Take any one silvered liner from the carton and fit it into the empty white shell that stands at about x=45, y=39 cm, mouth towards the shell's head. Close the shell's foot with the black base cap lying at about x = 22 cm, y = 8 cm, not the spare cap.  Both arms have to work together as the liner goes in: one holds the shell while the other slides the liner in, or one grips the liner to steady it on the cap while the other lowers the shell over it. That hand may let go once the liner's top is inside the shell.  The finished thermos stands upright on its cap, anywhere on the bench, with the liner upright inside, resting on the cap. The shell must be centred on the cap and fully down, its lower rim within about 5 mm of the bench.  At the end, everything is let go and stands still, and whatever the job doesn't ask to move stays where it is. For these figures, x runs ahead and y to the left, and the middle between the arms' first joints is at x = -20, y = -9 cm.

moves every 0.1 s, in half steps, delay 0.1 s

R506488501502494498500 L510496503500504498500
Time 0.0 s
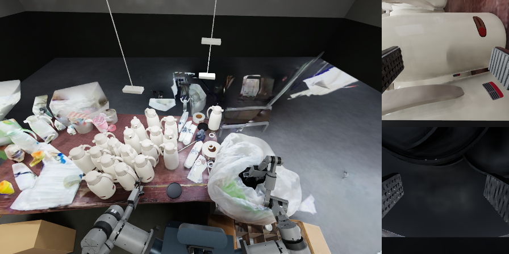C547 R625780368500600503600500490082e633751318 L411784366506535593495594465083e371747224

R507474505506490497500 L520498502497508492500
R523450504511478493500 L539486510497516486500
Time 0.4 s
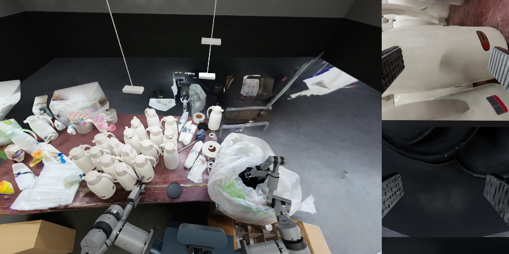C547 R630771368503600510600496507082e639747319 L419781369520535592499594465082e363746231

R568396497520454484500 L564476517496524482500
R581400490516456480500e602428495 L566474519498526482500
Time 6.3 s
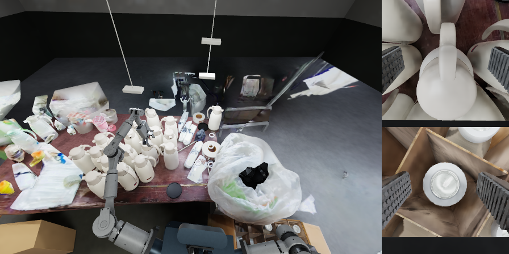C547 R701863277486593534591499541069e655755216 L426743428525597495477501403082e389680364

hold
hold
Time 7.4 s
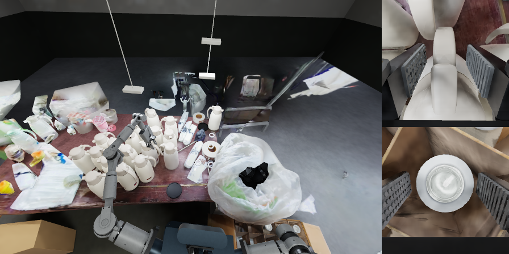C547 R700872277485593534591499541069e655758223 L429755426525597494475501403044e386686363

R500514502 L506526497
R500508502500500502460 L502514498500500500460
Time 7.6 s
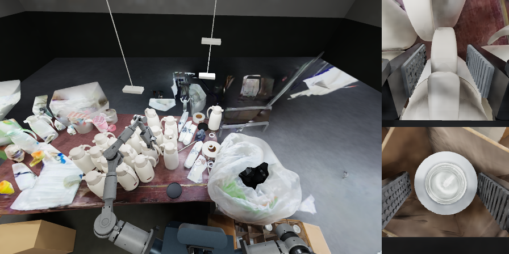C547 R700873277485593534591500541069e655759224 L430758426525597494475501403044e386688363

R500502502500500500460 L500504498500500500460
R502498502500500500460 L500500500500500500467
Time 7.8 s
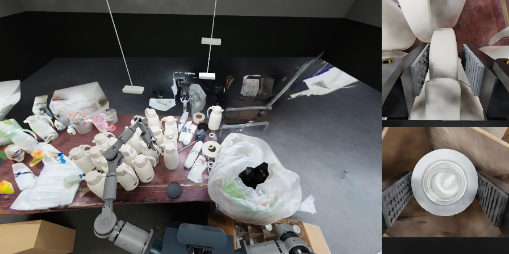C547 R700874277485593534591500541061e655759225 L431759426525597494474501403029e386688363

R500500500500500500460 L500500500500498500478
R500500500500500500460 L500500500500498500478
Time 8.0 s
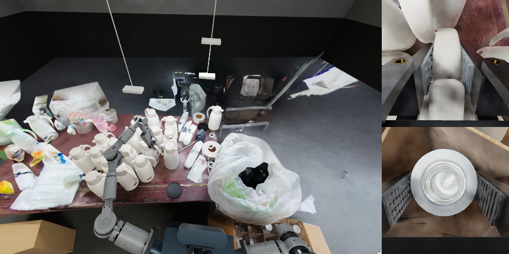C547 R700874277485593534591500541059e655759225 L431759426525597494474501403023e386688363

R500500500500500500460 L500498500500500500478
hold
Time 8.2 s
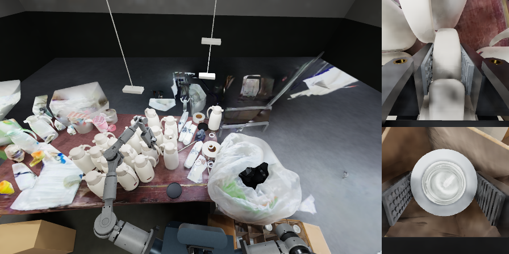C547 R700874277485593534591500541059e655759225 L431759426525597494475501403023e386688363

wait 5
R500488500
R500474498
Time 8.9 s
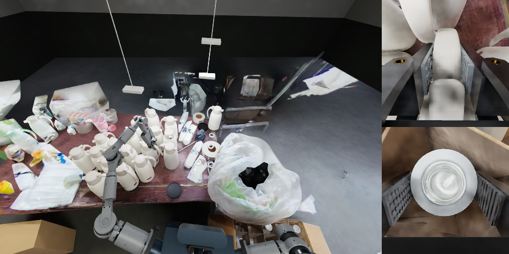C547 R700873277485593534591500541059e655759224 L431759426525597494475501403023e386688363

R500450500
R500432500
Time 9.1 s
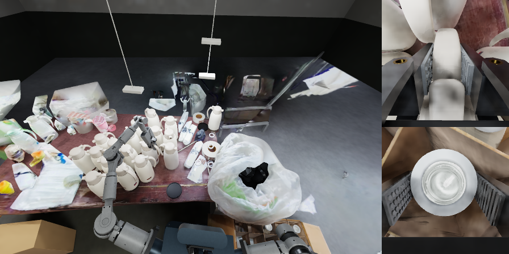C547 R700870278485593534591500541059e655758222 L431759426525597494475501403023e386688363

R502406498
R502384498
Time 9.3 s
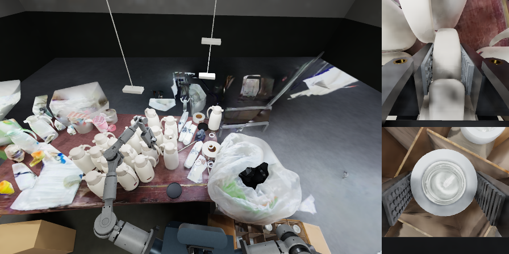C547 R699859278484593534592501540059e655753214 L431759426525597494475501403023e386688363

R504374498
R504372498
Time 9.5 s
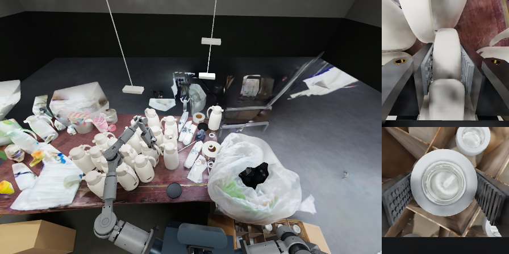C547 R699846278484593534592501540059e657748208 L431759426525597494475501403023e386688363

R504370498
R504370498e516450460
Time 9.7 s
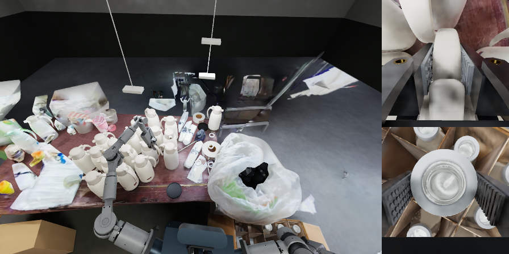C547 R699832278484593534591500540059e658743203 L431759426525597494475501403023e386688363

R504372496e519446466
R504372498
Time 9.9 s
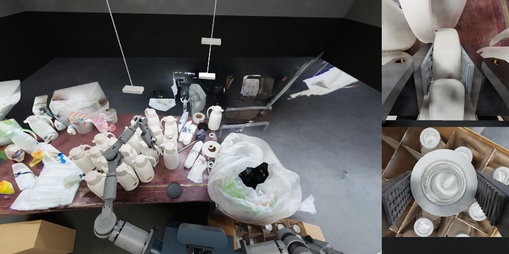C547 R699822278484593534591501540059e660739200 L431759426525597494475501403023e386688363

R494372497498498504490
R488372499497498508490
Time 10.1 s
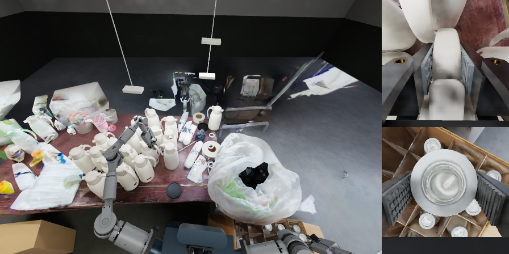C547 R699805278483592534591502541059e664731197 L431759426525597494475501403023e386688363

R462382498491494525490
R438390498486488540490
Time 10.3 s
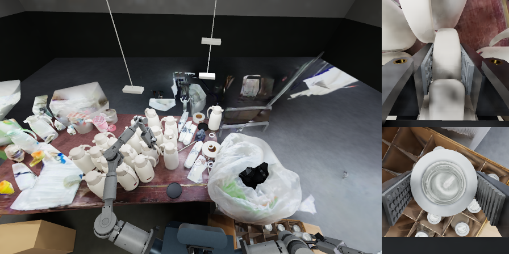C547 R695792277474591531590511542059e669724198 L431759426525597494475501403023e386688363

R428396501485488548490
R422400502483488550490
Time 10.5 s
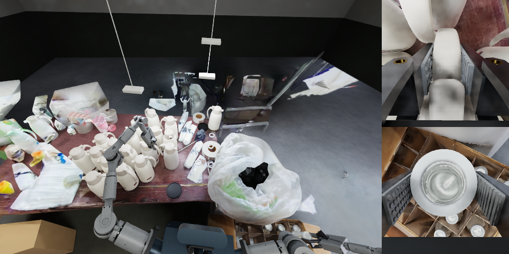C547 R686781278456587525584530545059e676718203 L431759426525597494475501403023e386688363

R418402503481486552490
R416402505481486552490
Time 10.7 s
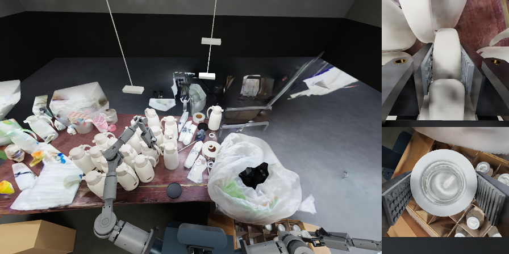C547 R677770277439578516574549546059e682715209 L431759426525597494475501403023e386688363

R412406509485488550490
R409410514485488548490e520522554
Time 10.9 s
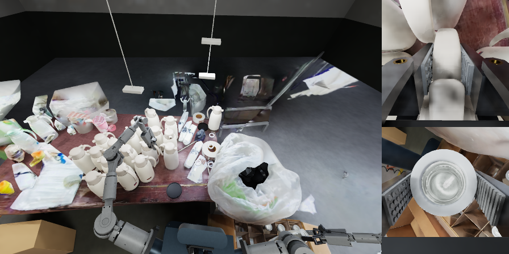C547 R670762277428569510565561545059e685714213 L431759426525597494475501403023e386688363

R402420520486488542490e511534549
R397428531490488537490
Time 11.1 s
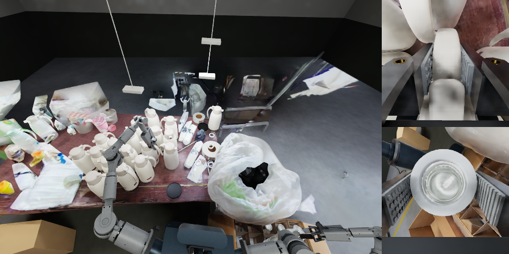C547 R657751280415552503548576543059e688717219 L431759426525597494475501403023e386688363

R393440535491490531490
R390450542493490525490
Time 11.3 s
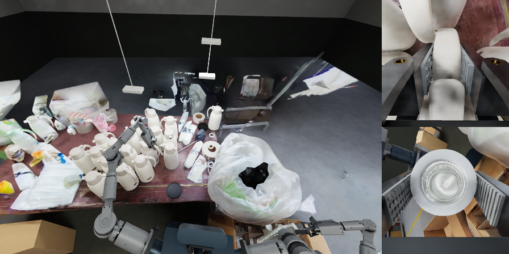C547 R646744284409542498537583542059e688719223 L431759426525597494475501403023e386688363

R388462548496490517490
R387472552499492512490e495548553
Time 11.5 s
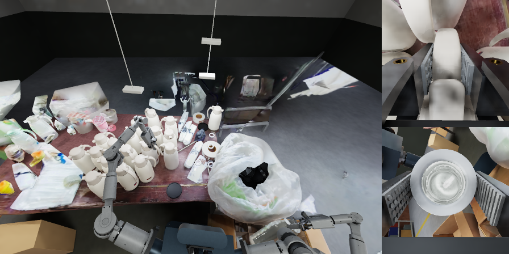C547 R637741288407537495531585541059e688721226 L431759426525597494475501403023e386688363

R387482556501494506490e492556561
R388488562502494502490
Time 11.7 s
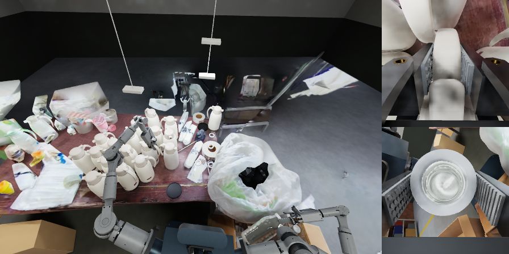C547 R622739295406533492527587541059e688726233 L431759426525597494475501403023e386688363

R390494562502494500490
R390494564502494500490e494538593
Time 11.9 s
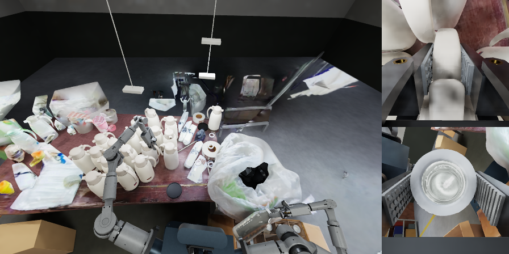C547 R613738300406533491527587542059e688729239 L431759426525597494475501403023e386688363

R390494564502494500490e487542604
R388490566504494500490
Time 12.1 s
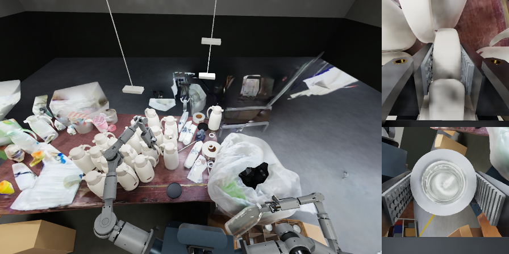C547 R599738309407534489527586543059e687733251 L431759426525597494475501403023e386688363

R388490564504494500490
R388492562504494500490
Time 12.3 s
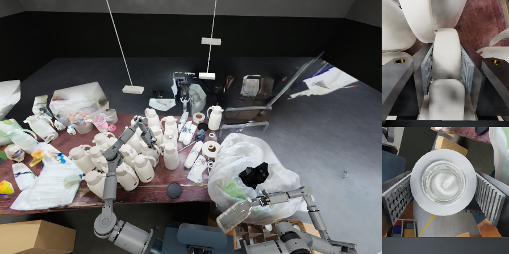C547 R587738316407535488526586545059e686735263 L431759426525597494475501403023e386688363

R388492564502494500490e455528625
R388490564502494500490e439532629
